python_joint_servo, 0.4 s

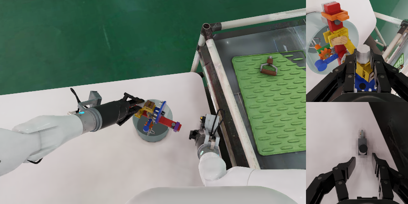R joints 85 -73 -118 74 -158 -55 -157, 530 -208 45, 55 -11 -82, -21 -98 -1, 30. L joints -112 60 135 -76 133 -2 114, 583 49 216, 51 -52 -69, 65 -30 70, 22. Camera 235 -3 1037, 40 1 -92, 2 -100 0
right.servo_j([1.480, -1.269, -2.068, 1.291, -2.755, -0.955, -2.734])
right.gripper.move(0.030)
left.servo_j([-1.951, 1.044, 2.349, -1.333, 2.319, -0.041, 1.991])
left.gripper.move(0.022)

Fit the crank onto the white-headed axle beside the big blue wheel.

right.servo_j([1.470, -1.278, -2.069, 1.260, -2.753, -0.934, -2.740])
right.gripper.move(0.029)
left.gripper.move(0.000)
